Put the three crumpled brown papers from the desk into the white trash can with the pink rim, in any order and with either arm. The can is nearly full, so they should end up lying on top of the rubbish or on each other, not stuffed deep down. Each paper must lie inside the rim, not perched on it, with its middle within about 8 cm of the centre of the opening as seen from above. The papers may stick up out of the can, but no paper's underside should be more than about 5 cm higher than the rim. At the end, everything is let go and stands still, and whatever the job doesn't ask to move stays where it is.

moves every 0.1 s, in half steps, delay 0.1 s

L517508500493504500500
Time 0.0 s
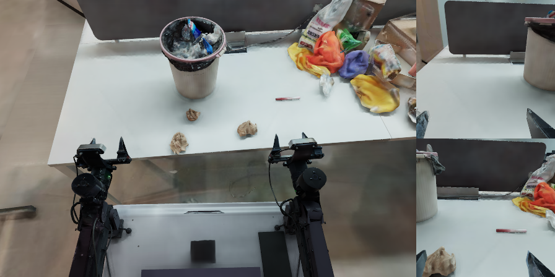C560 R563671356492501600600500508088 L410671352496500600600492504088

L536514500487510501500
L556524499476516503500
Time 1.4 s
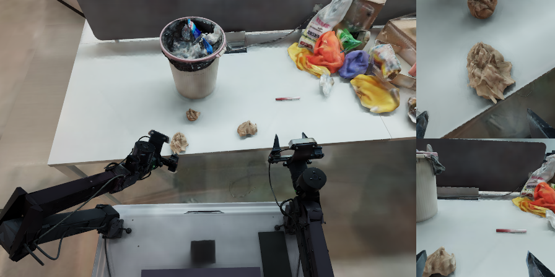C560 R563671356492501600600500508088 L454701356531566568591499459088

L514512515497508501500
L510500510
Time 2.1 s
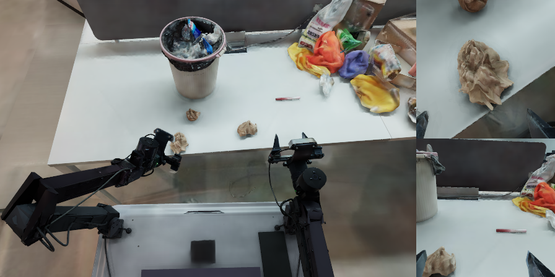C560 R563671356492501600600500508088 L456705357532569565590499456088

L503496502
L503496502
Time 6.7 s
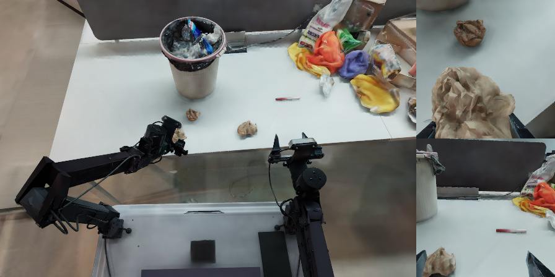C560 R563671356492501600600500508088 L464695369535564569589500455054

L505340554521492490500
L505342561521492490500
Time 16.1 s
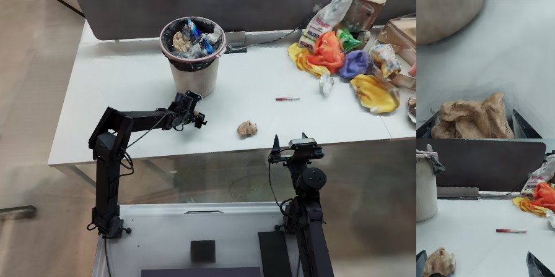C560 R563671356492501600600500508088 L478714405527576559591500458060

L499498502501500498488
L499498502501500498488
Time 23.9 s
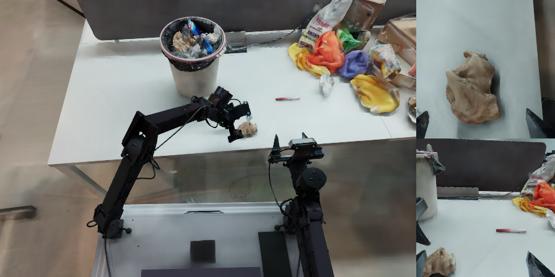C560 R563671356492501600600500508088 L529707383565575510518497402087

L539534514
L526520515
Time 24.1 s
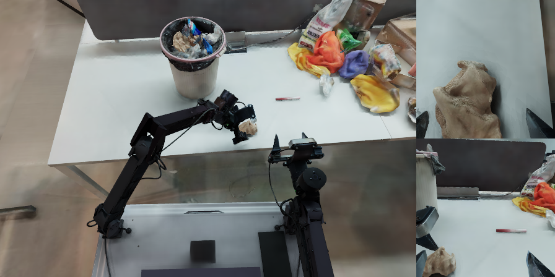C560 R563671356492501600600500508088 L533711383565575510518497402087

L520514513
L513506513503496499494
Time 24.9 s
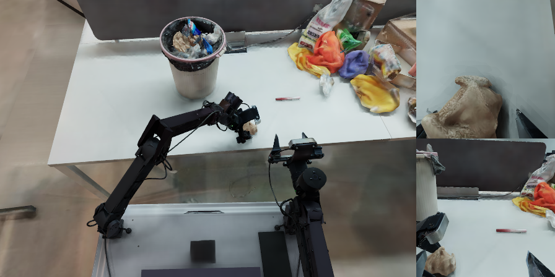C560 R563671356492501600600500508088 L537714385565575511519498402066

L499500504502498501488
L499498504500498500488
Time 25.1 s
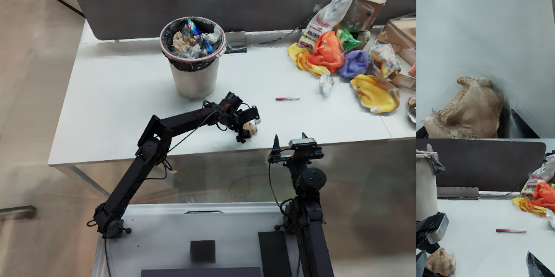C560 R563671356492501600600500508088 L537714385565575511519498402057

L501498503500498500488
L500500500500500500488
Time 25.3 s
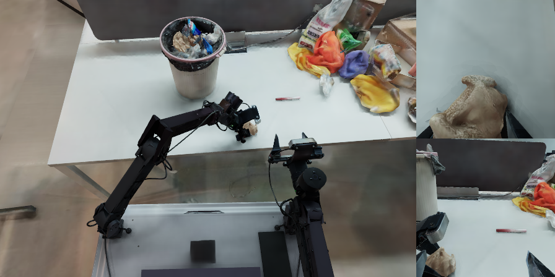C560 R563671356492501600600500508088 L537714385565575512520498402049

L500500500500500500488
L500500500500500500488
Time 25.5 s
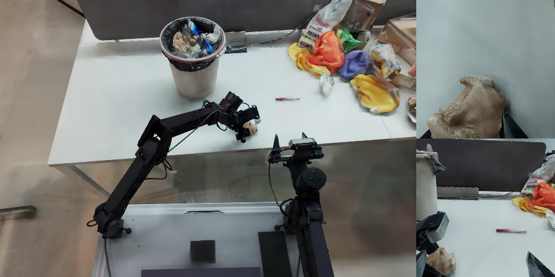C560 R563671356492501600600500508088 L537714385565575512520498402045

L500500500500500500494
L496476499501500496494
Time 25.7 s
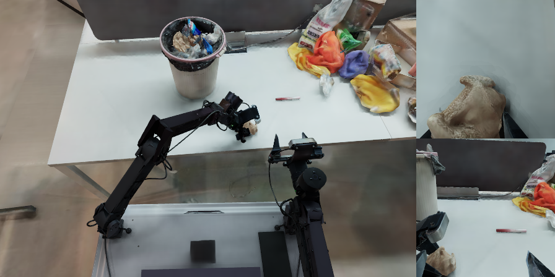C560 R563671356492501600600500508088 L537714385565575512520498402045

L493452500502498494494
L488412504503494488504
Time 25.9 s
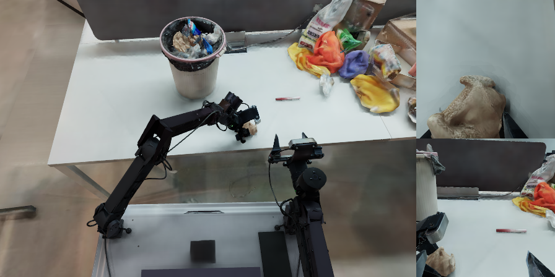C560 R563671356492501600600500508088 L537714385565575512520498402045

L484382506504492483500
L473366511505484482500
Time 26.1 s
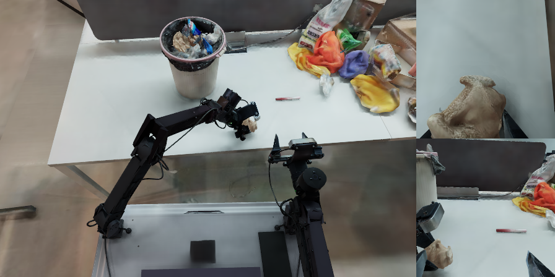C560 R563671356492501600600500508088 L535706385567573514522499403045

L464360514505476482500
L455360520504468483500
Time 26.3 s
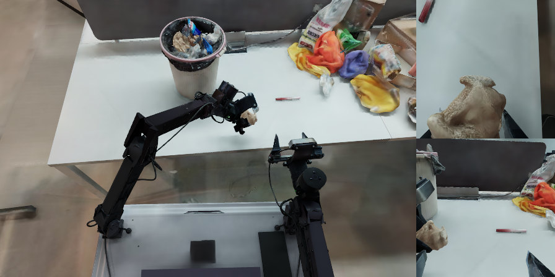C560 R563671356492501600600500508088 L533693386570569519527499404045

L449360526506462485500
L439366529507456486500
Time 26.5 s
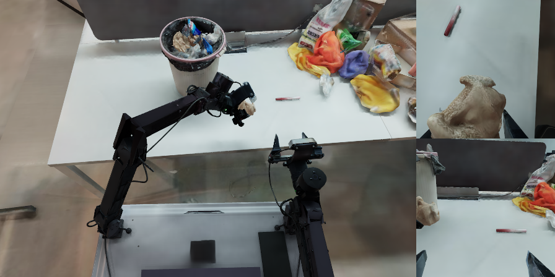C560 R563671356492501600600500508088 L529680388571565527537499407045

L434372530506452487500
L429376537506448487500
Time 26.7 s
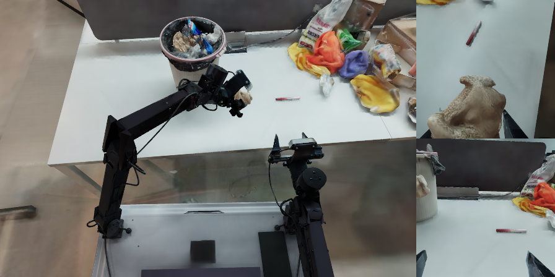C560 R563671356492501600600500508088 L524668391569561538549500413045

L425380543508448488500
L417386555511448488500
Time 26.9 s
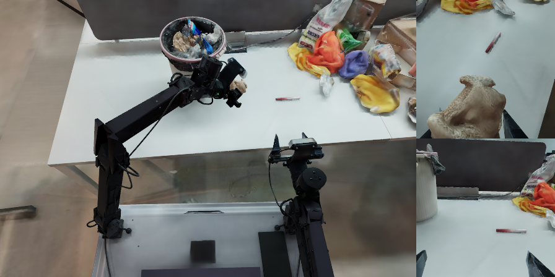C560 R563671356492501600600500508088 L518657394564558550562500421045

L411392563511452488500
L406410579512456489500
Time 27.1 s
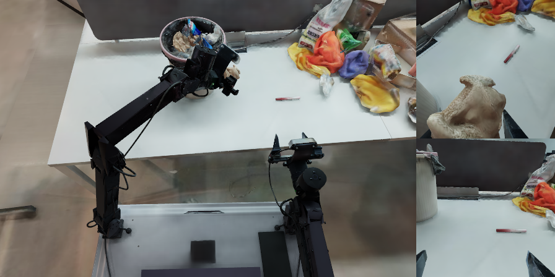C560 R563671356492501600600500508088 L511646399558554561573500432045

L405422588514462490500
L407446599514470490500
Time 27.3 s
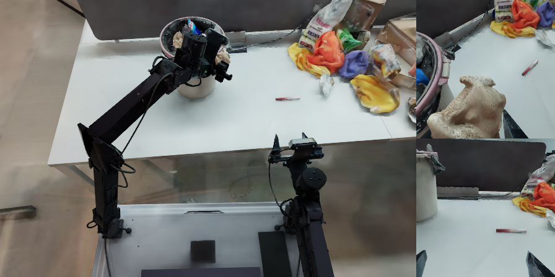C560 R563671356492501600600500508088 L502637407551549571581500442045

L409468605513476492500
L415496611512480493500
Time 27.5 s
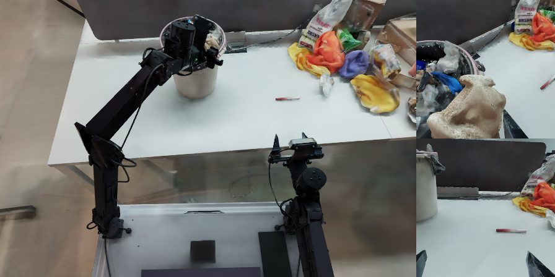C560 R563671356492501600600500508088 L493633416545544577587500450045

L423510614511484495500
L448536595504490498500
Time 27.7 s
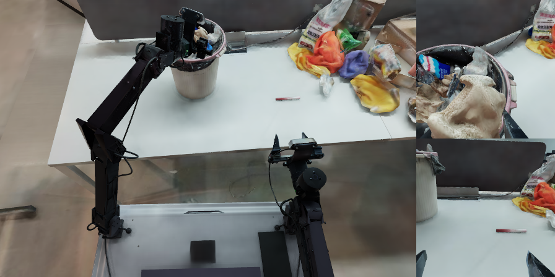C560 R563671356492501600600500508088 L484633427540542582590499456045

L465560573496492502500
L491560542493498503500
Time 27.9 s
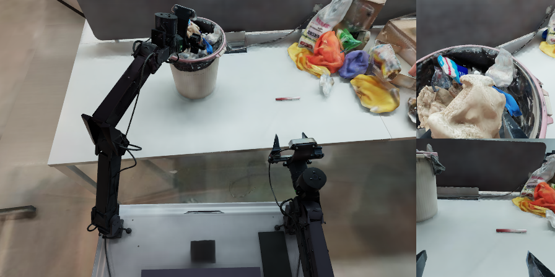C560 R563671356492501600600500508088 L479638436536542583592499460045

L500554524492500504500
L502532511
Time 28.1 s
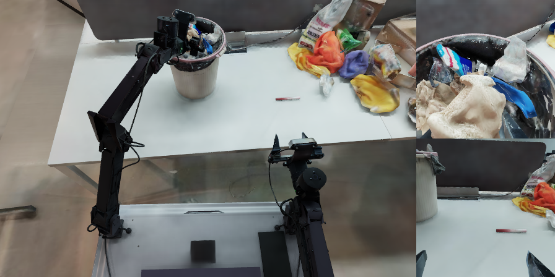C560 R563671356492501600600500508088 L478645440535545582592499461045

L501520506499500502500
L499506504
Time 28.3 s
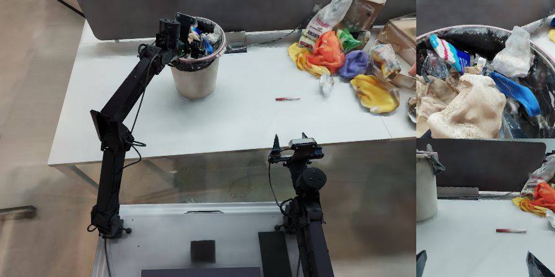C560 R563671356492501600600500508088 L478649440535548581592499461045

L499496504
L499492504
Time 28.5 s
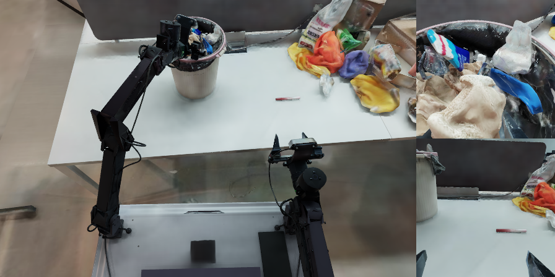C560 R563671356492501600600500508088 L478650440535548580592499461045

L499492504
L501492503
L499492504
L499494502
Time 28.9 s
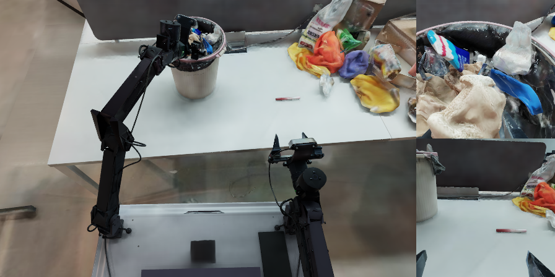C560 R563671356492501600600500508088 L479650440535548581592499461045

L499496502
hold
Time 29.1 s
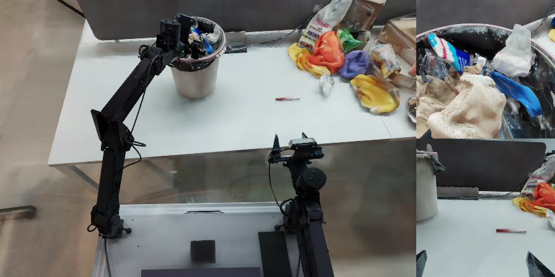C560 R563671356492501600600500508088 L479649441535547581592499461045

hold
hold
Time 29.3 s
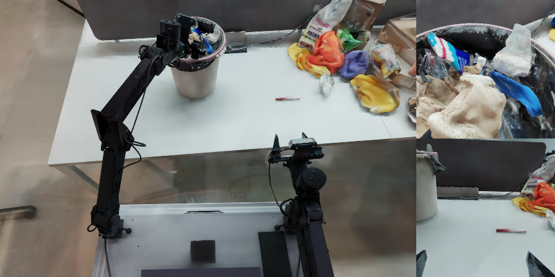C560 R563671356492501600600500508088 L479649441535547581592499461045

L500500500500500500534
L500502500500500500534
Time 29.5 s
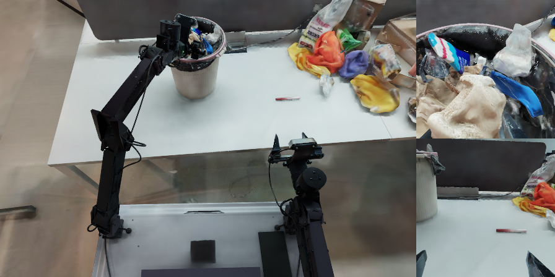C560 R563671356492501600600500508088 L479649441535547581592499461050

L500502500500500500523
L500500500500500500505
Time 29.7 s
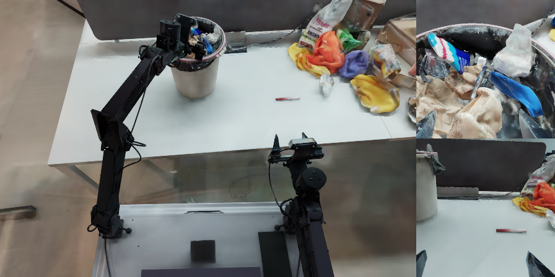C560 R563671356492501600600500508088 L479649441535547581592499461076

L495482487
L488466475503500499500
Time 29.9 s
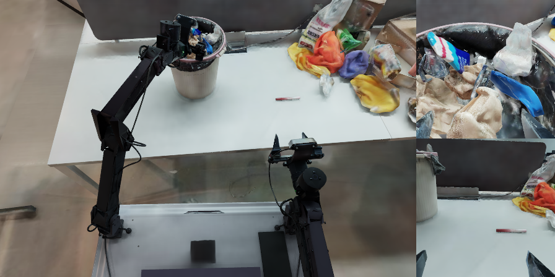C560 R563671356492501600600500508088 L479650441535547581592499461079

L477452448507500497500
L471446429509500497500
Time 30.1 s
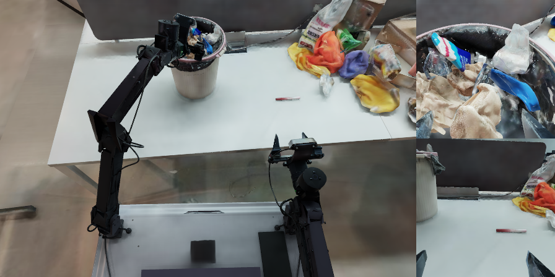C560 R563671356492501600600500508088 L477647437535547581592499461079

L463446412511500495505
L459452400511500495505
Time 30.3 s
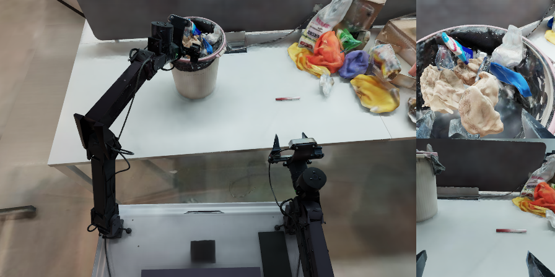C560 R563671356492501600600500508088 L474642430535545582592499461080

L461466404511500495505
L466474414511500495500
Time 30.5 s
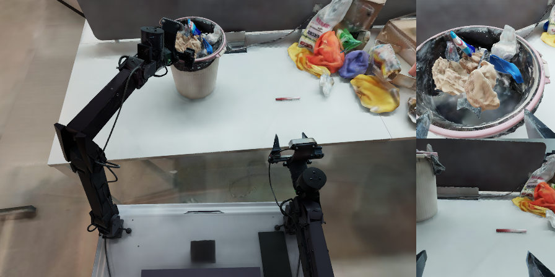C560 R563671356492501600600500508088 L469638420536542583592499461084

L474486434507500497500
L480490448
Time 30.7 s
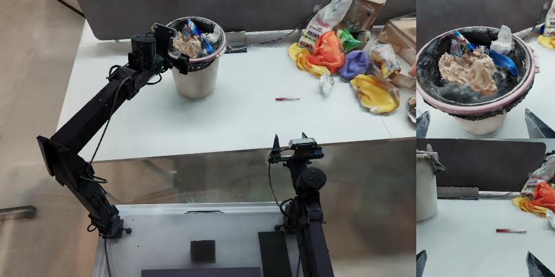C560 R563671356492501600600500508088 L466636412536539585592499461085

L486496467503500499500
L491500477
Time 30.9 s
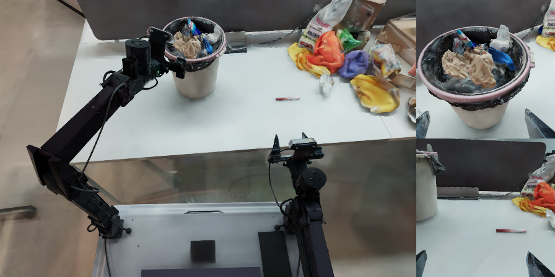C560 R563671356492501600600500508088 L464635408537538585592499461085

L497502491
hold
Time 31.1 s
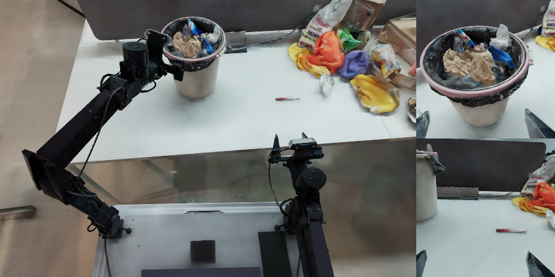C560 R563671356492501600600500508088 L464635406537537585592499461085

hold
hold
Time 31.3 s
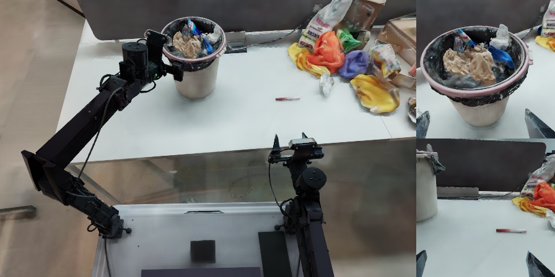C560 R563671356492501600600500508088 L463635406537537585592499461085

hold
hold
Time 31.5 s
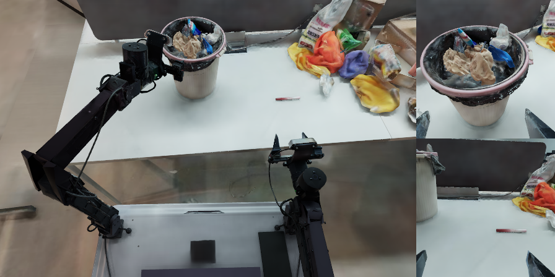C560 R563671356492501600600500508088 L464635406537537585592499461085

hold
hold
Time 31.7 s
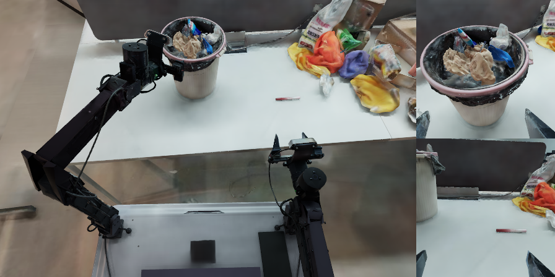C560 R563671356492501600600500508088 L464635406537537585592499461085

hold
hold
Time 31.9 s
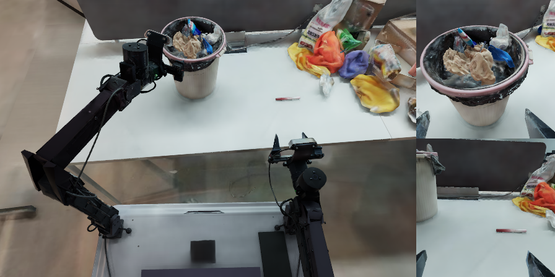C560 R563671356492501600600500508088 L464635406537537585592499461085

hold
hold
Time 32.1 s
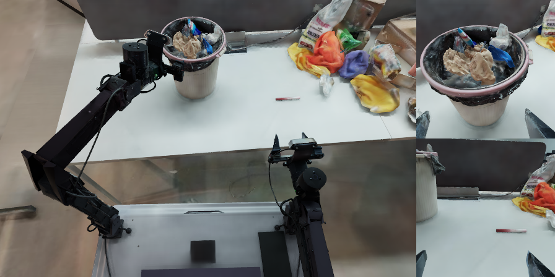C560 R563671356492501600600500508088 L464635406537537585592499461085

hold
hold
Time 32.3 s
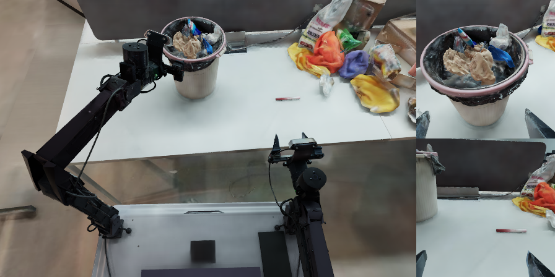C560 R563671356492501600600500508088 L464635406537537585592499461085

done
